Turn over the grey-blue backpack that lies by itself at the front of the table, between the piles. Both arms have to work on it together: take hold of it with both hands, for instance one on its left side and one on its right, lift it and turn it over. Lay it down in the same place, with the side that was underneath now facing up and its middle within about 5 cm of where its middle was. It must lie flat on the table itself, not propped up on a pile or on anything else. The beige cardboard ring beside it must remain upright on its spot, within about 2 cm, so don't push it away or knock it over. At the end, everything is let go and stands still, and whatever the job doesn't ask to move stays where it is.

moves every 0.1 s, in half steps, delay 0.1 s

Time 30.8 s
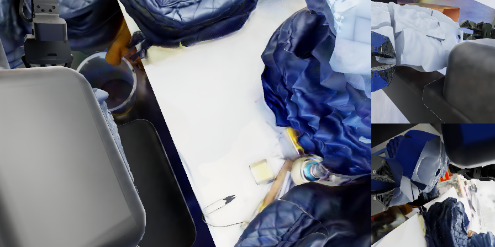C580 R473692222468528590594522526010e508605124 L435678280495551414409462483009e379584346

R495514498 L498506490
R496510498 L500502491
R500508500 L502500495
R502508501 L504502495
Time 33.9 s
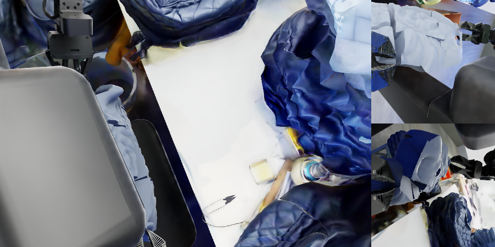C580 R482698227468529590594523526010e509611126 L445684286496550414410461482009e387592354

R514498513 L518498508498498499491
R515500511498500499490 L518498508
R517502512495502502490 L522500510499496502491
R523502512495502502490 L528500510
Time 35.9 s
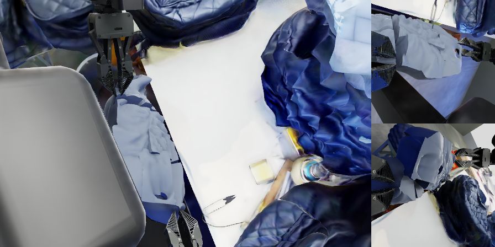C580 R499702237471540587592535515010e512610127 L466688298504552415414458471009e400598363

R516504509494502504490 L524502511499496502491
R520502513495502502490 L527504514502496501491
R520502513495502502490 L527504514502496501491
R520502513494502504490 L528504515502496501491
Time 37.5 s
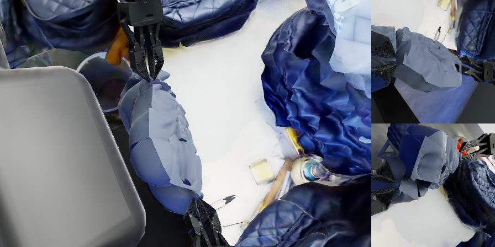C580 R509705244471551581588547501010e516611129 L484692308511557419421455458010e411599367

R516500509 L518500508
R516500507496504500490 L518500508504498502491
R518502508494504504490 L524502511504496502491
R522502510494504504490 L529504513504498500491
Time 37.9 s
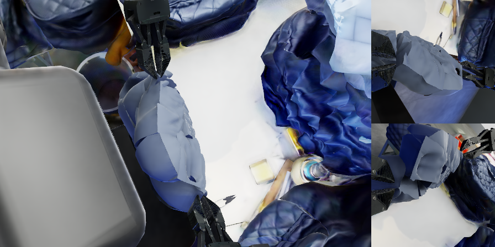C580 R512705245472553580587550497010e517612130 L488693310512560421423455455010e414599368

R524504511494504504490 L529504513506498501491
R526504511495504502490 L529502513506496501491
R521502507 L521500507
R519504506496504500490 L521500507504498502491
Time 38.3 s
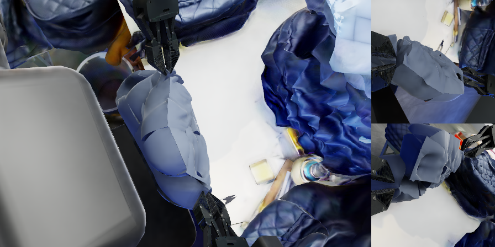C580 R514706247472555579585552494010e518614132 L493695313513563423424456451010e418599369

R521506507494506504490 L525502509505498502491
R525504509494506504490 L532504512506498501491
R526504510494504504490 L531504514506498501491
R526506510494504504490 L529504513508498501491
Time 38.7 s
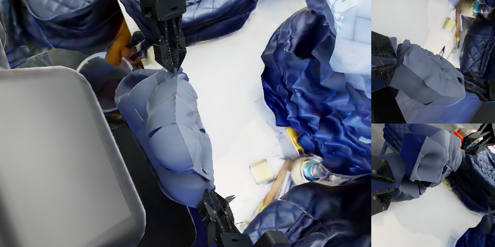C580 R517707248471557577583555490010e519615133 L497696315513566426426457448010e421599370

R521504507 L521500507
R522504505497504501490 L521500507504500500491
R524506506496506505490 L526504510508498501491
R526508510496506505490 L531506514511498500491
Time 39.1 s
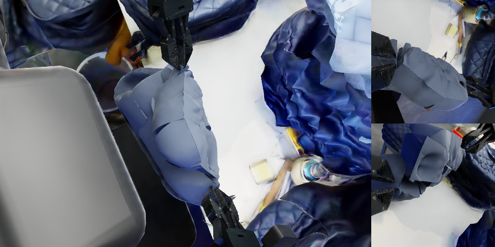C580 R519707250471558576580558486010e521617135 L501698317513570430428458445009e425599371

R526508510495506502490 L531506514509498500491
R526506510495506502490 L531506514509498500491
R522504505 L523502508506500501491
R522506505498504504490 L521504507506500501491
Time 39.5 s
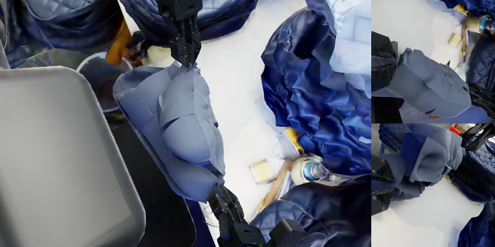C580 R522708252472559575579559483010e522619137 L505699319513574434429460442009e430599371

R524508506498504505490 L524508511509500500491
R526508510498506504490 L529512513511500500491
R528508510497506503490 L529512513513500501491
R526508510496506505490 L528512515513502501491
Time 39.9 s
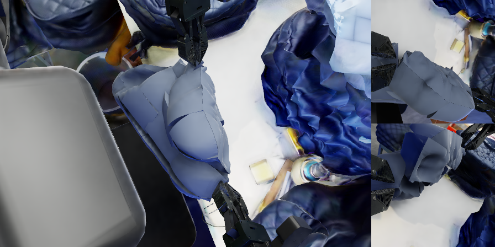C580 R525710253471559575575563479010e523621139 L510702321512578439429464439009e435599371

R524504506 L520506509506502501491
R524506506499504502490 L518508508507502499492
R525510507499506502490 L522514510509502500492
R526510510498506504490 L524516511511502500492
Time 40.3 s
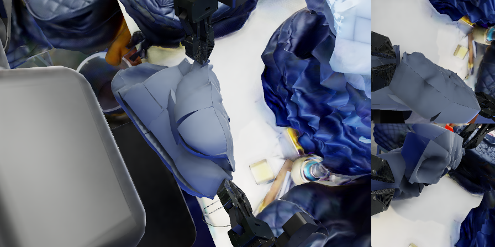C580 R528712254471559575573564477010e524623141 L514704323511582443429467438009e440599371

R526510510498506504490 L524518511511502500492
R528510510498506504490 L522518510511502500492
R521504507 L513512506506502501492
R521504507500504500490 L513512506506504501492
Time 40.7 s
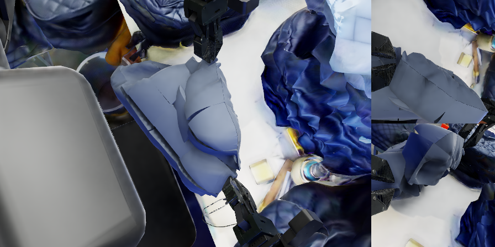C580 R530714256472559575570566474010e525625143 L518707325511585449428471437009e446599371

R523506508497506501490 L516518507509506500492
R525508509497508501490 L518520508509506500492
R526508510499508502490 L516520507509504500492
R527510508498508504490 L516522507509504500492
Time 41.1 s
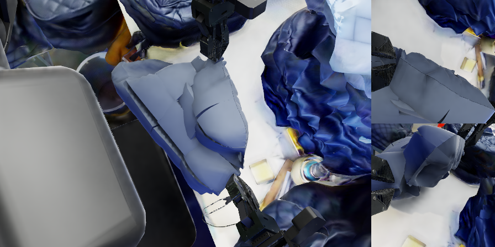C580 R533716257473560575568567471010e526627145 L522710327510588454426476437009e451599370

R522506505 L507516503504504500492
R523504508498504499490 L505518502504506500492
R525508509496506498490 L509524504504508500492
R526510510496508498490 L510528507507508499492
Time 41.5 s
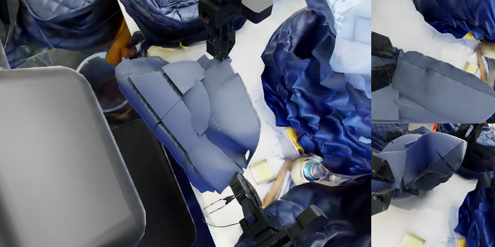C580 R535718258475561575566568468010e526629147 L527712329511590457423481440009e455600369

R525510507497508501490 L504532506506506501492
R527512503496508500490 L505530509506506501492
R522510501496506498490 L498524510505504502492
R522510499496506498490 L497526512505504502492
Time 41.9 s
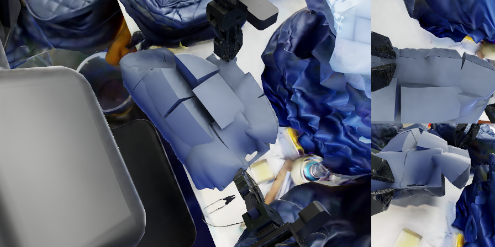C580 R537720261477561575564568465010e526630149 L530715329511591459420484442009e459602367

R525514498496508500490 L501530512506506501492
R527516499494508499490 L503530512506508501492
R525516498494506499490 L501528513506508501492
R525514498495506498490 L500528515506506501491
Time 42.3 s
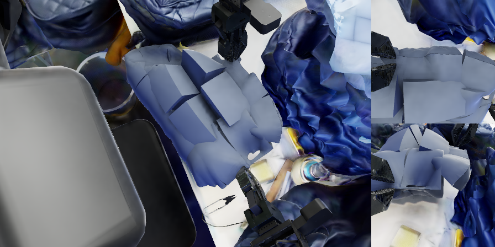C580 R540722262479563575562568461010e527632150 L534719331511592462416488447009e462603366

R526514496495506498490 L499528513506504501491
R521510496496506498490 L495526511506504501491
R520510496496506498490 L493526510505504502491
R520512496496504498490 L492526512
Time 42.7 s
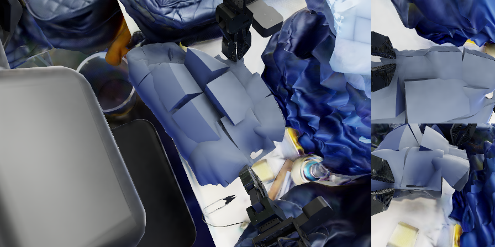C580 R542723263481564575561567458010e527633151 L536720332512592463415490448010e464604365

R518512495496504498490 L491526511504504502491
R515510496496504498490 L491524511506504501491
R515510496496504500491 L490524508505502502490
R513512495496504500491 L490524508
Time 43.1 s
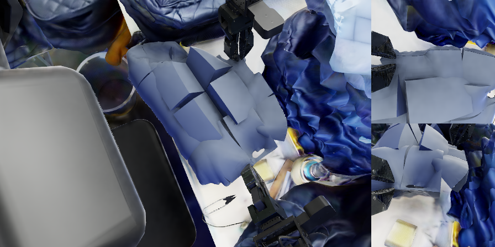C580 R543724263482565574560567456010e527633152 L538722333512593464414492450010e466605364

R513510495496504498491 L490524508504502502490
R513510495 L490522508504504502490
R511512494496504500491 L490522508505504502490
R511512494496504500491 L490524508505502502490
